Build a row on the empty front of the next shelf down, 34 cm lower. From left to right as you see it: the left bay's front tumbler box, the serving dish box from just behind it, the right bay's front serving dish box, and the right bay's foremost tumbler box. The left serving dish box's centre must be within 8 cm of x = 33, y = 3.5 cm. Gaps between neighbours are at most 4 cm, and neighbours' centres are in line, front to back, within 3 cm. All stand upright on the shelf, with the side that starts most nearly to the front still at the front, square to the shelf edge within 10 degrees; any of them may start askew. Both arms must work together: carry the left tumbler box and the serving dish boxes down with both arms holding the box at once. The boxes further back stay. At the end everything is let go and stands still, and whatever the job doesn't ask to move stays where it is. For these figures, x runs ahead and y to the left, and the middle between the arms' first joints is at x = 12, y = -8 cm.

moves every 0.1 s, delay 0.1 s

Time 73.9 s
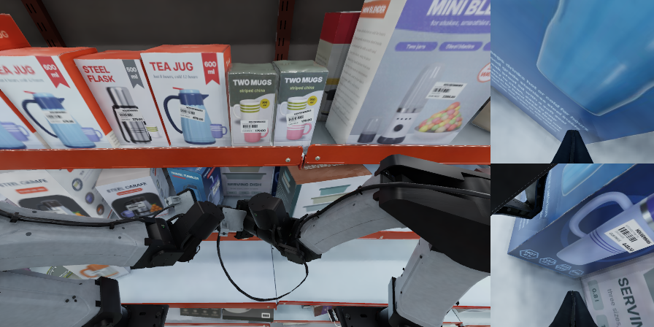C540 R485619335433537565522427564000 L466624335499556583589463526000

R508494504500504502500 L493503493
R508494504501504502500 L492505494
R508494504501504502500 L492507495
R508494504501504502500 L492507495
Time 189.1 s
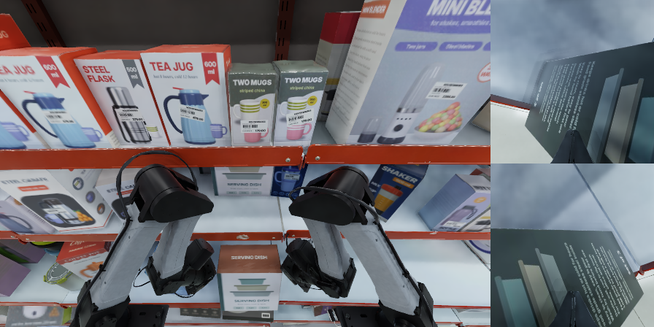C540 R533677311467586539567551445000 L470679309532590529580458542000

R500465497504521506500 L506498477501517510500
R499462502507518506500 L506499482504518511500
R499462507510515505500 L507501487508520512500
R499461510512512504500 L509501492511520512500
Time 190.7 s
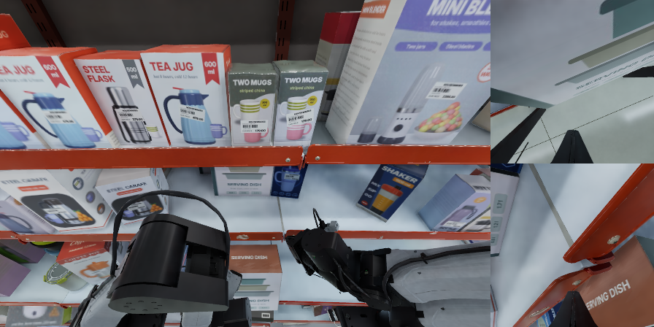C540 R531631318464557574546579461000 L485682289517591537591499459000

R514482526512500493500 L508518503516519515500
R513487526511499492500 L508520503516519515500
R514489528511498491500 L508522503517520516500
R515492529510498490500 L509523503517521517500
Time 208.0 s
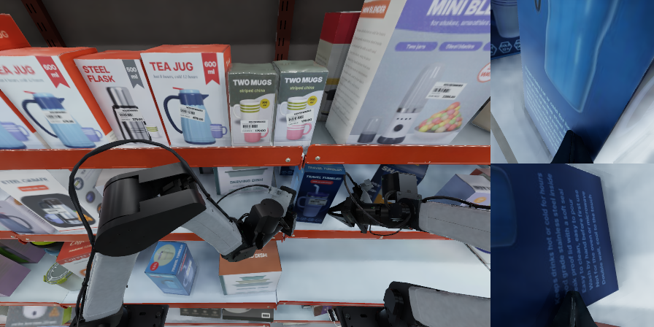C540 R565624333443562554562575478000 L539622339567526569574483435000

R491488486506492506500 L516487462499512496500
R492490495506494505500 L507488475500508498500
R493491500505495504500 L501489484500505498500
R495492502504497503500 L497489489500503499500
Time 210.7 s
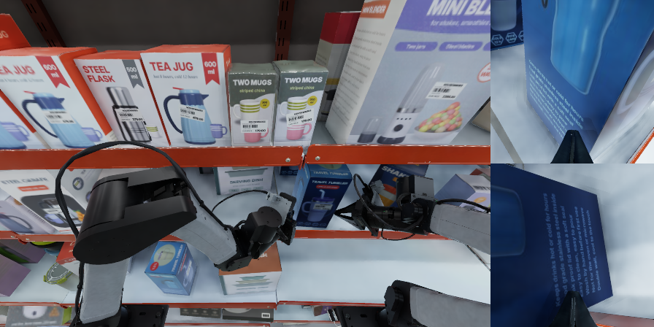C540 R570622331445561557564575482000 L537621333569527567572483433000

R501493504502506506500 L493490505494493489500
R501492505501508509500 L492492506491492486500
R499492504500509512500 L491490508489491482514
R497496501498510515500 L491489508488490480506
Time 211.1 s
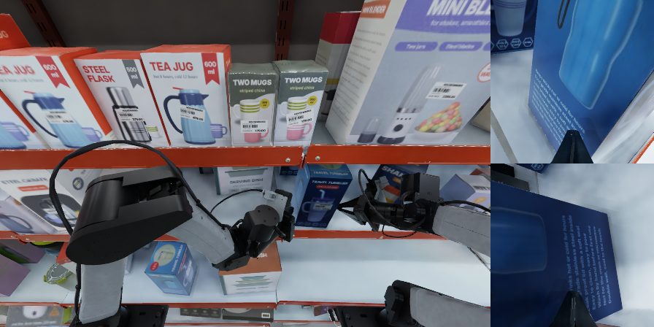C540 R571617335446555563561578485000 L536618334569522569572471437001

R497497500497510516500 L492489508487490479506
R497497499496510516500 L492489508486491478500
R497497499496509517500 L492489509486491478520
R497497499497509517500 L492489509487492477517
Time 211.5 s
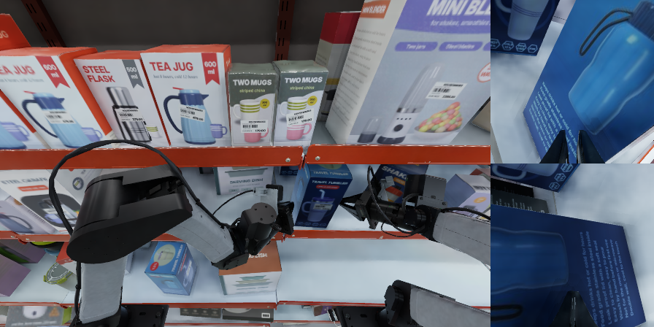C540 R571613337445546570550585483000 L535615337567517572569449448013

R496497499496508517500 L494488508487492477524
R496497499496508517500 L494490507487492478517
R497497500496508517500 L496491507486493478521
R497497499496508517500 L497489508487493476514
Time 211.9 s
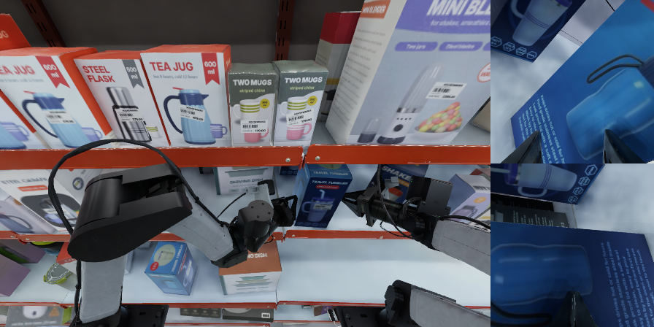C540 R571609339445536576538591484000 L534611339565511575558429460045

R497498499495508517500 L499488509487493476511
R497497499496508517500 L501489509488494476505
R498498500496508517500 L504488509488494475500
R498499500495508518500 L506489510488494475500
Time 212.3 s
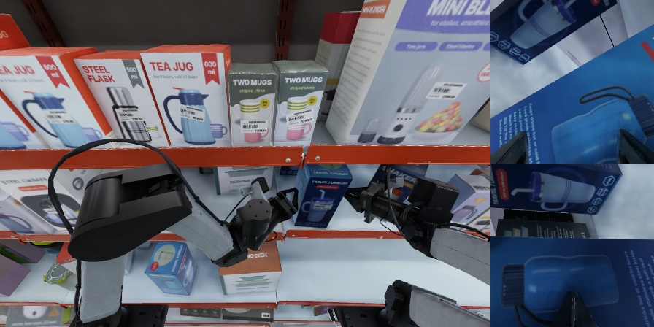C540 R572604341447526581525596486000 L534606341563505577541413472059

R498499500495507518500 L506493510488494476500
R498500500495507518500 L507497509487495477500
R499501500494507517500 L507500508488496479500
R500503500494507516500 L508500507489496480500
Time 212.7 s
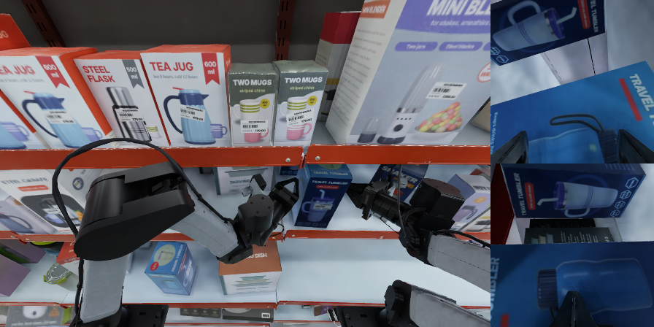C540 R571599342448515584511599489000 L535601343560497580518403483059

R501505500494507514500 L507502505491497484500
R501506500494506512500 L507503504492497487500
R501510500494505509500 L505505503495498492500
R501510500495504506500 L505507502497499496500
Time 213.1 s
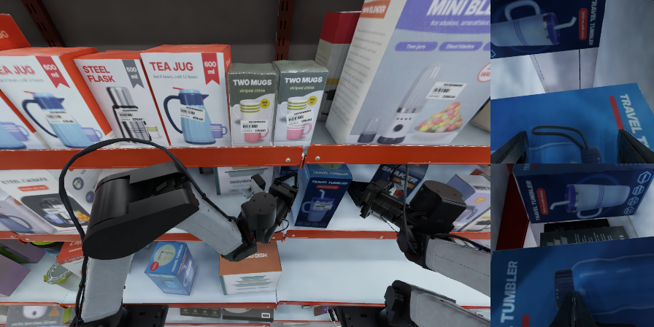C540 R571597342449509586500599489000 L536598345557494582502400491059

R500511499495504504500 L505509501
R500511499495503503500 L505510500
R500512499495503503500 L505509500
R501512499496503502500 L505509500
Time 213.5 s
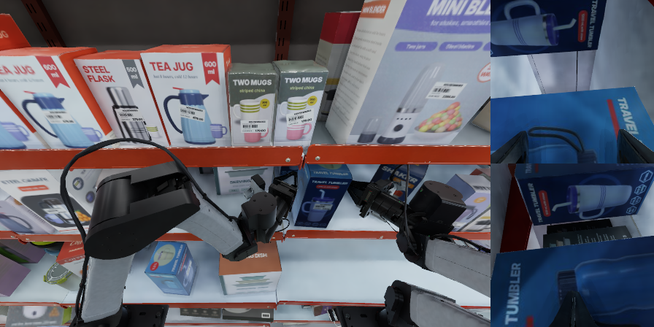C540 R571596342450509586497599489000 L536598345556493582499400493059

R501512499496503502500 L505509500
R500512499496503502500 L505509500
R500512499496503502500 L504507500
R500511499496503502500 L502504500
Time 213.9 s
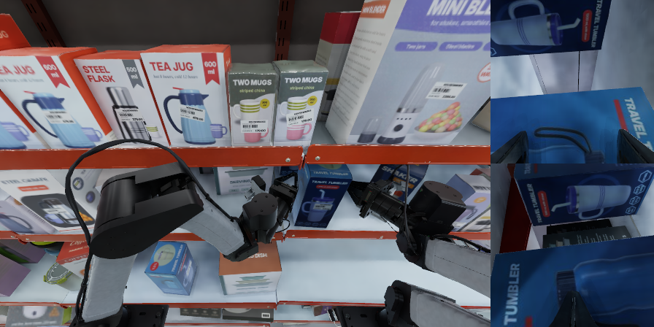C540 R571597342450509586497599488000 L536600346556494583500400493059

R501511499496503502500
R501511499496503502500
R500511499496502502500
R500511499496502502500
R500511499496502502500
R501510499496502502500
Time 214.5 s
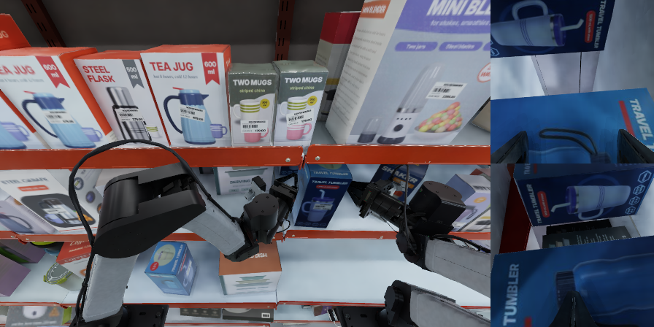C540 R571597342450509586497599488000 L536600346555495583500400493059

R500510499496502502500
R500509499497502502500
R501509499497502502500
R500509499497502502500
R500507499498502501500
R500507499498502501500
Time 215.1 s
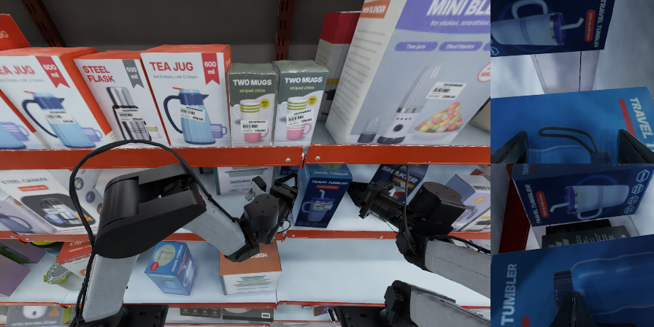C540 R571597342451509586496599487000 L537600346556495583500400493059

R501507499498502501500
R500507499497502501500
R500507499498502501500
R501507500498502501500
R501507500498502501500
R500506499498502501500
R500506499498502501500
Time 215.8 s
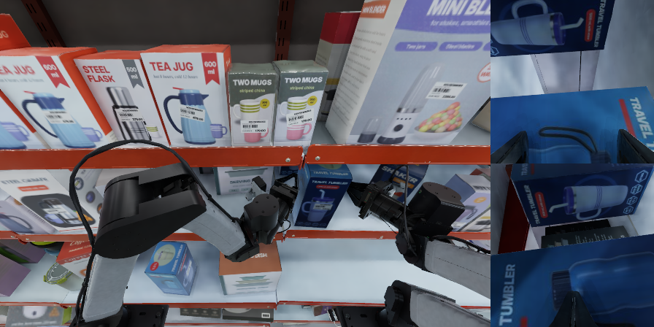C540 R571598342451509587496599487000 L537600346556495583500400493059

R500507499497502501500
R500508500497502501500
R500507500498502501500
R501506500
R501506499
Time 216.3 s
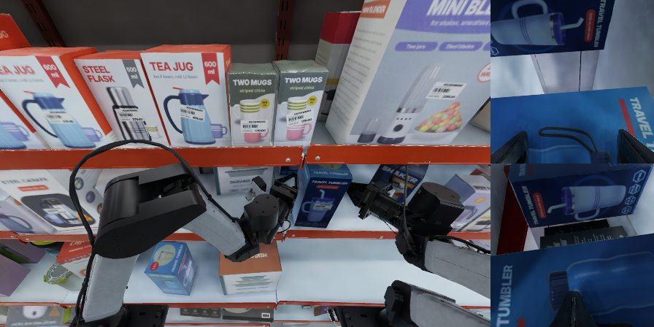C540 R571598342451510587496599487000 L537600346556495583500400493059

R500506499498501501500
R500507499498501501500
R496507500496501502500 L507501501
R491506502495501502500 L514502501499501501500
R483504497495495504500 L523499491499508501500
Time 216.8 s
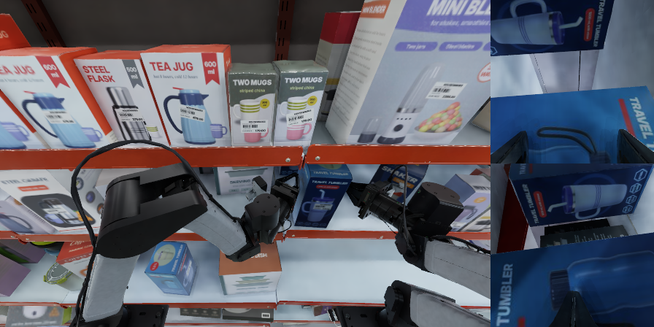C540 R570598342450511586496599485000 L538600346556494583499400493059

R479498494497491504500 L528497481499514501500
R475493490500487504500 L528491476500516499500
R470490487502483503500 L533485469502520497500
R471479488503483504500 L533471470503520496500
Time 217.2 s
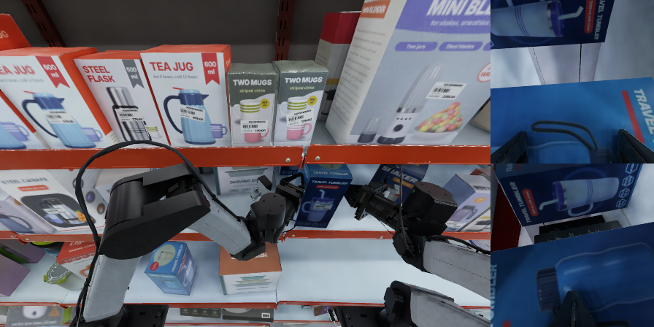C540 R569600342450513586494598482000 L541600346557495582500400494059

R472467489505483505500 L532457470503520494500
R472455489507483505500 L531443470504521492500
R471445488510481505500 L529430469506521490500
R470444487511480503500 L528430468507522491500
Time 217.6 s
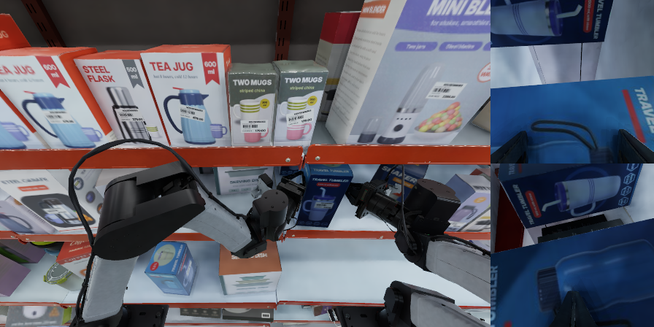C540 R569596342451512586491598481000 L541597346557496582500400495059

R470451486509480501500 L527438467506522493500
R470466484507480500500 L526452465506522494500
R470475483506480499500 L526460465506521494500
R469479478506479498500 L523465461505521495500
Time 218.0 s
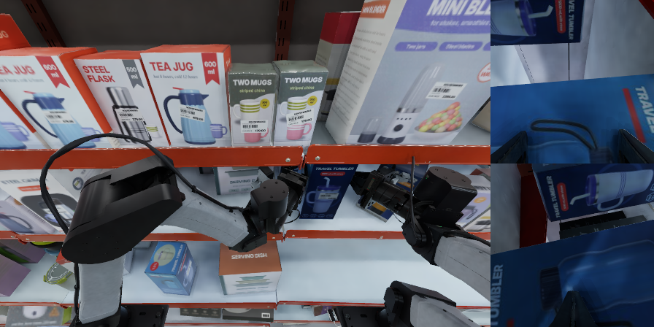C540 R568587343450509586490598484000 L541589346557494582497400494059

R468480473506478496500 L520466456505521495500
R465479463507476493500 L514467447505522495500
R463480456508474492500 L510468439504522495500
R462478450510473489500 L507469433504522494500
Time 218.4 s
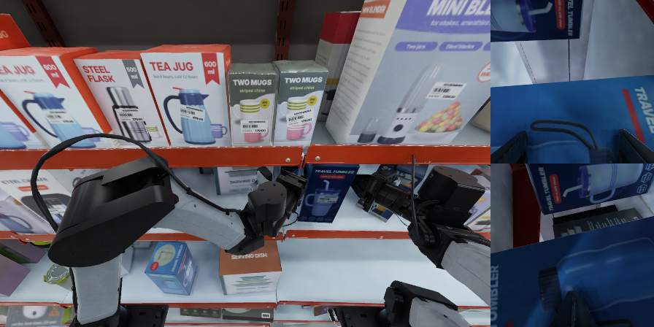C540 R567587338447514584493598479000 L539589342559494581498400495059

R463477447511473488500 L506468431504522494500
R464475446513473485500 L506469431504523494500
R466474447515472483500 L507470432503523494500
R472476453515474481500 L510471433503524493500
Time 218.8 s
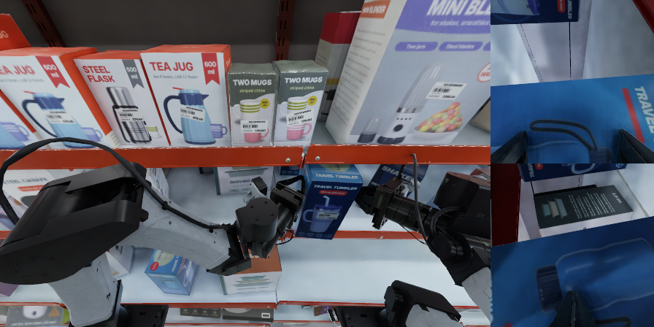C540 R562587325442525578506596474000 L535589329563496578499400495059

R478478459515475480500 L513471435503524493500
R481479461516476479500 L515472434503525492500
R482480463518476478500 L515472434502526492500
R483481468519473479500 L517478436502527493500
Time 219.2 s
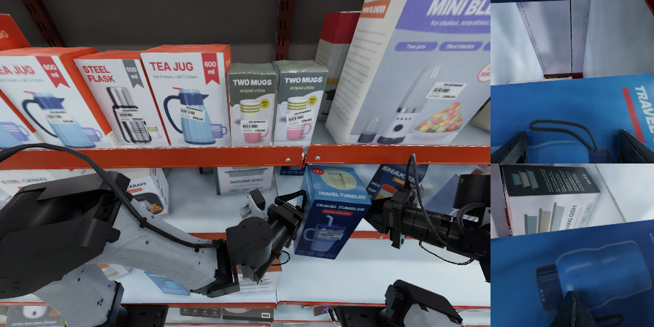C540 R561588312442542570529591470000 L534589318567497574499400496059

R484483473518472479500 L519484437501529494500
R487485484518472484500 L522483447502528493500
R489486492518474488500 L523480455502526492500
R490487497516476493500 L525478460502526492500
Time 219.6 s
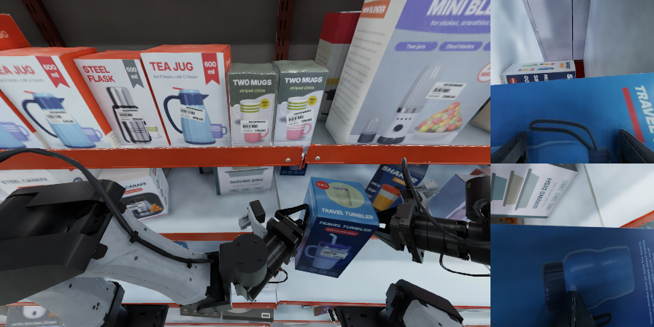C540 R560589304442556559556580479000 L534591310572497569499400497060

R491489497513478495500 L525480462502525492500
R494496497510480495500 L529484462502526492500
R498500499509481495500 L532487463502526492500
R499504498508482495500 L534490463502526493500
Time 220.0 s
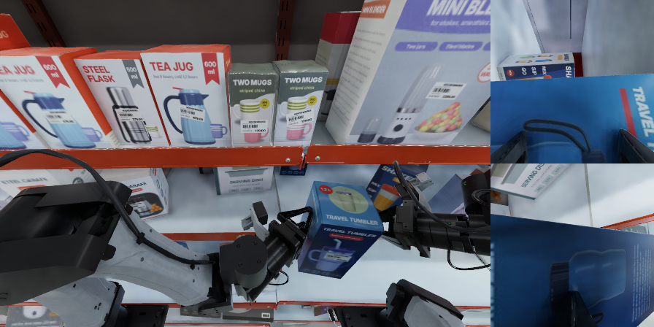C540 R562591303441562551569572492000 L536592308575496566498400496060

R500504497507482496500 L535488464501525492500
R511515497507481494500 L545495467501525492500
R522525499507479492500 L554502468501525491500
R528536497507479498500 L560511469502527492500
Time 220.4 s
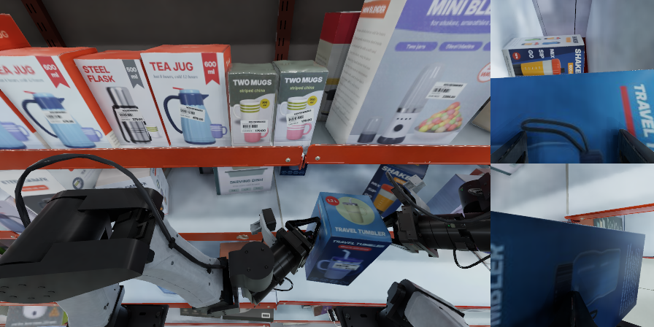C540 R569598301443572541578562500000 L542599306581496559498400497060

R527543493505479505500 L560516470502527493500
R525546492505482514500 L557519472503526493500
R523545493506486519500 L554520474504524492500
R519545493505491523500 L550521475504522492500
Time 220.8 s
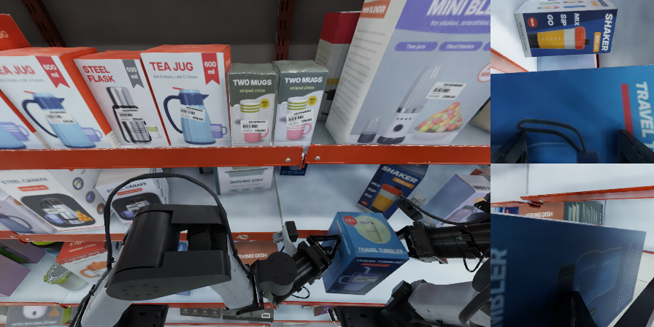C540 R584614300436571530576565508000 L557615303588497547498400498060

R515546493504495524500 L548520477504520492500
R512546493504499525500 L545520479504518492500
R511545494503502526500 L545520481504516492500
R508545495502503527500 L543522482504516492500
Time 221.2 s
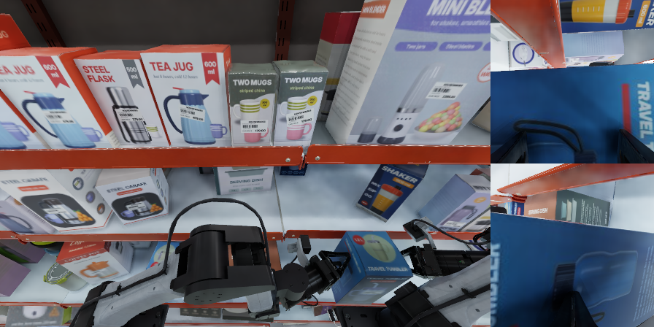C540 R595633299422555531560579511000 L569634301592497538498400498060

R507545495501504527500 L542523483505516493500
R503545497502504525500 L539521488505512492500
R501545499502503524500 L538519494505508492500
R494539508503503522500 L533509504504502492500
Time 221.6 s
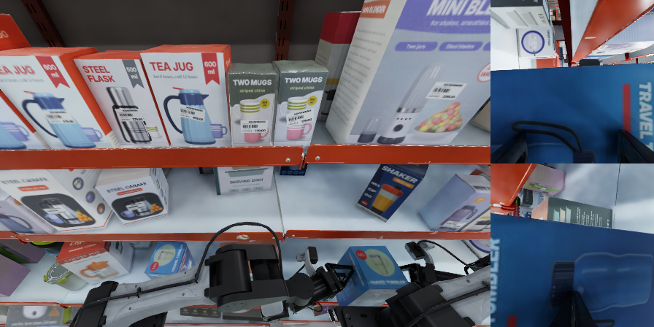C540 R604653299415536538543590510000 L578654300594497533497400497060

R488532515503503522500 L527499512504497491500
R483518526503502519500 L523484524504494491500
R480512534502501515500 L521475533504493491500
R479515531503500510500 L521474530504493490500
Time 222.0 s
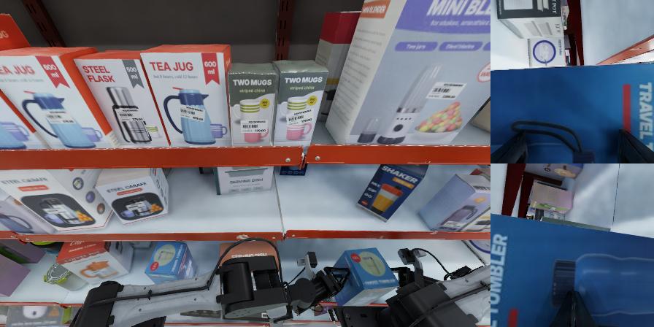C540 R608666307414522547532594513000 L581667306592497539498400496060

R477523524503500509500 L522479523504492490500
R475531510502499508500 L522487511503495491500
R473535501500497507500 L523491502503498492500
R472531492499494505500 L521493496503501494500
